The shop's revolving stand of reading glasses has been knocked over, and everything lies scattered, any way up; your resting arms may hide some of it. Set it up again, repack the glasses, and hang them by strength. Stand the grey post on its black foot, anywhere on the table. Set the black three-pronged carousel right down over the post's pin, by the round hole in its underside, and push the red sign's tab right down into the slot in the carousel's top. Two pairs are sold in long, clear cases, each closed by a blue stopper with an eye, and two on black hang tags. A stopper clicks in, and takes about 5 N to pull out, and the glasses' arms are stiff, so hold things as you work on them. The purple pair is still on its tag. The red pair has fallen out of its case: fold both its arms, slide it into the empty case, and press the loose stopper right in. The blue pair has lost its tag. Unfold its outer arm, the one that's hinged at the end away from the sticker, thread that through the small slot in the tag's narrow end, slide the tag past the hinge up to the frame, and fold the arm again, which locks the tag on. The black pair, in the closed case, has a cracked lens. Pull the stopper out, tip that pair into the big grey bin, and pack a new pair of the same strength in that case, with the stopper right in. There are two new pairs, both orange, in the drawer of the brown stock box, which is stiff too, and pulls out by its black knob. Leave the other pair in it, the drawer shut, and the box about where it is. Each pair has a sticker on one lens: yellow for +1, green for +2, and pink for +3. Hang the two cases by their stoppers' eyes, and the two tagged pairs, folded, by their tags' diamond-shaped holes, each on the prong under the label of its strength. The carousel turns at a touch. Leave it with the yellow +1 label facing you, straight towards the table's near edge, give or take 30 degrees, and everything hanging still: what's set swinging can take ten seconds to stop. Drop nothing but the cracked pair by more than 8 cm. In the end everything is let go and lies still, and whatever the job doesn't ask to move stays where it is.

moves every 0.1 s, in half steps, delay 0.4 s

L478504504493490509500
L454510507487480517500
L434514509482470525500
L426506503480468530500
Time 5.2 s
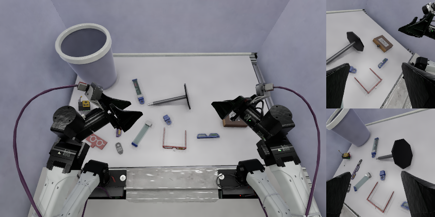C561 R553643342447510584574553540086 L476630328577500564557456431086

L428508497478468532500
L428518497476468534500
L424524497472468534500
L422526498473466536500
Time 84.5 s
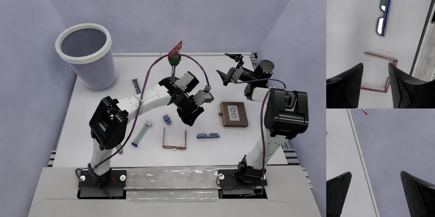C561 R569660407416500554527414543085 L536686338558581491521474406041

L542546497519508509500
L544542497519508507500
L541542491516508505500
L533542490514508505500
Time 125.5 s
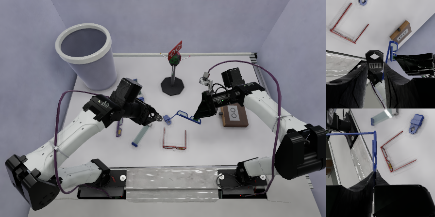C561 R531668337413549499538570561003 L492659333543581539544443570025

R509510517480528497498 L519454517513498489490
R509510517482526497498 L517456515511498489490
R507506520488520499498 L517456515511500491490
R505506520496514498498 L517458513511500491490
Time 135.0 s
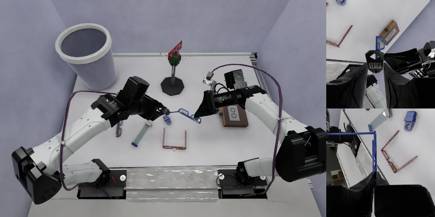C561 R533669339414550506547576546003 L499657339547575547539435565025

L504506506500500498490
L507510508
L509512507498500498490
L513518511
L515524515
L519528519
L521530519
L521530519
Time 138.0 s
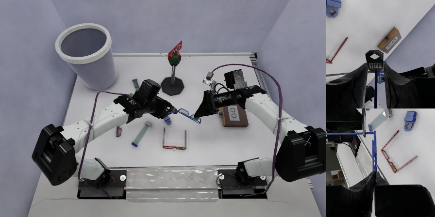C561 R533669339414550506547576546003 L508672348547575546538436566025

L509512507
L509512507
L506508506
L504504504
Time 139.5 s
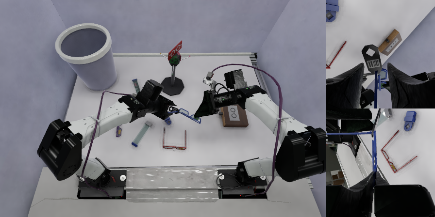C561 R533669339414550506547575546003 L510675350547576546539436566039

L491446489532550522493
L493440490534550522490
L493440490536550521494
L491442489534550522490
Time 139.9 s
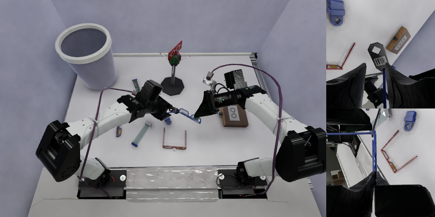C561 R533669339414550506547575546003 L508676348546577544555436554029

L489446487534552522494
L491442485534552522491
L493442484534554522495
L495440482534554522494
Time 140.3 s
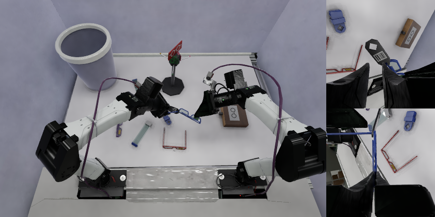C561 R533669339414550506547575546003 L507673347546576545572438532018

L495442480534554522500
L502444476529546518492
L510448471525538514500
L522448466519526507500
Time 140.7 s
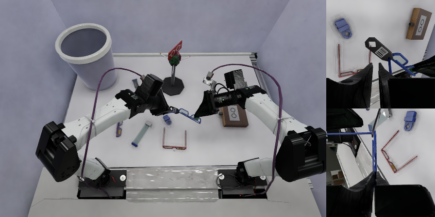C561 R533669339414550506547576546003 L506671347547576544582444510009

L532448466514516501500
L536452469510508499500
L540454475508504497500
L543464483506500496500
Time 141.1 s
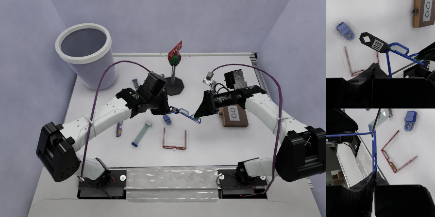C561 R533669339414550506547576546003 L508669343549576542587453486000

L547478491504496496500
L552490498504496496500
L555494506504496494500
L551492516505496492500
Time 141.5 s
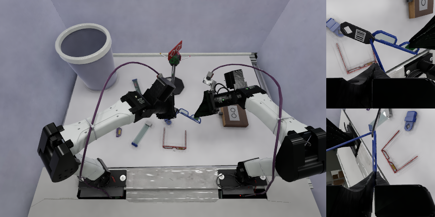C561 R532669339413550506547576546003 L514666337550576542586454479000

L548488525507494489500
L542482529509494487500
L538476529509496487500
L530468526509496487500
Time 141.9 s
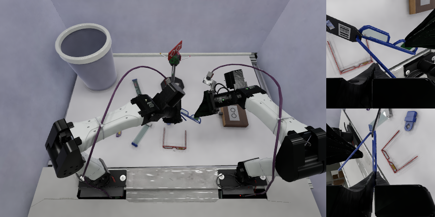C561 R532669339413550506547576546003 L520672335548578540588457480000

L524462522509496487500
L511448515507494487514
L501436508505492486506
L491436513498480478509
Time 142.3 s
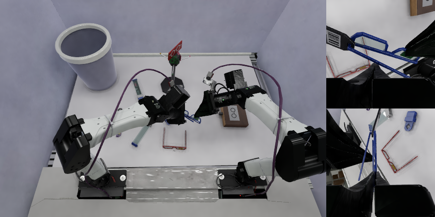C561 R532669339413550506547576546003 L523675336547579540588457481000

L481438517492468471500
L472442522486458467510
L464454523479454465508
L463468521475452466513
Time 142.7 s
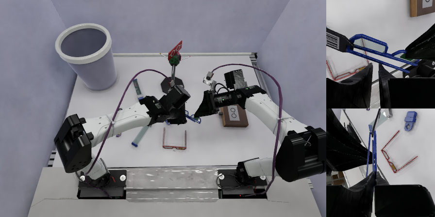C561 R532669339413550506547576546003 L523675336547578540588455483005

L465472519473452464508
L469472514473454464512
L469468514475454462507
L469466516475454462513
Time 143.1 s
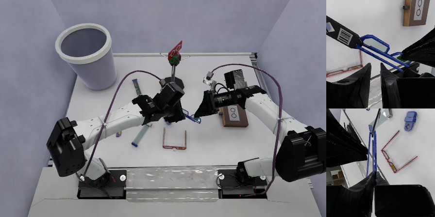C561 R532669339413550506547576546003 L520671339548576544584446501016

L469468516475454462508
L479466514484466469506
L481468511484468471508
L483470509486472473507
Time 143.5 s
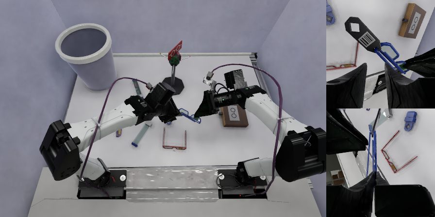C561 R532669339413550506547576546003 L515672341547576544574438527029

L479472510486472475505
L477474512486472475508
L479472512486472477508
L479472510486474477506
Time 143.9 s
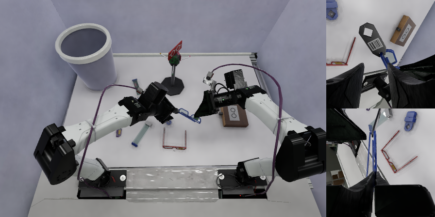C561 R532669339413550506547576546003 L511672343548575545558434547042

L480472507488476479500
L484474505493484482500
L490474503497490486500
L494474500499494490500
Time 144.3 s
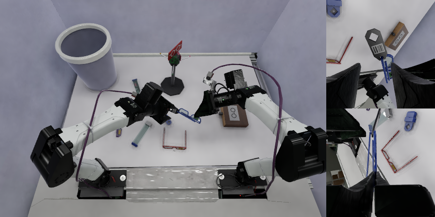C561 R532669339413550506547576546003 L508672345547575547546434559050

L494476500501496492500
L494478500501498492500
L494476498501500492500
L494478500502500494500
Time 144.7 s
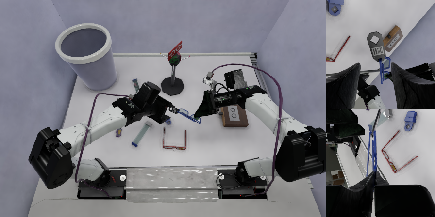C561 R532669339413550506547576546003 L507672345547575547540435564050

L496486500
L498496498
hold
hold
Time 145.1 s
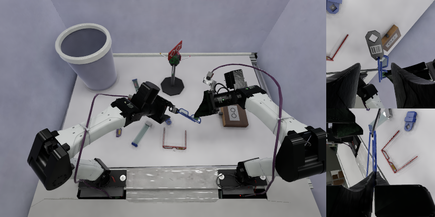C561 R532669339413550506547576546003 L507670345549573547538434565050

hold
L500510504486504497500
L503516508473508494500
L507522512461512491500
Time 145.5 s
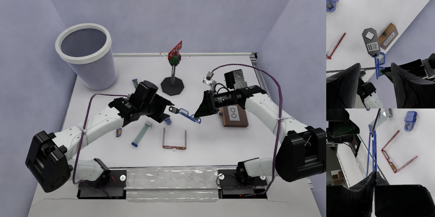C561 R532669339413550506547576546003 L507668345550572548536433564050

L513524511455518489500
L520520505453522485500
L522514498453524483500
L524516494463522487500
L525514490475518490500
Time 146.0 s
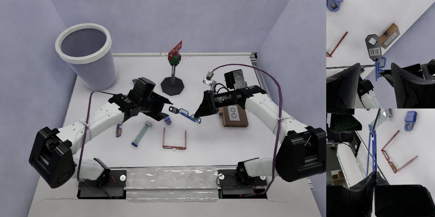C561 R532669339413550506547576546003 L506672348553576537535441573050

L523512486483516493500
L521508490492512497492
L522510496494510498492
L522512498496508498494
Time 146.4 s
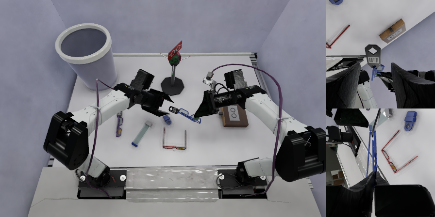C561 R532669339413550506547576546003 L508675350560578519536453581050

L524512502498506498500
L522506504
L520500505
L520500501
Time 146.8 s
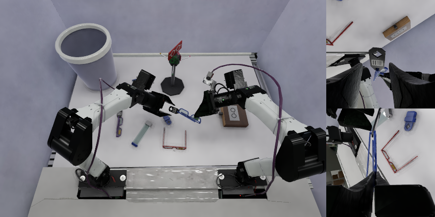C561 R532669339414550506547576546003 L509677349561578514537456582043

L518498501
L518500501
L518500499
L518498499
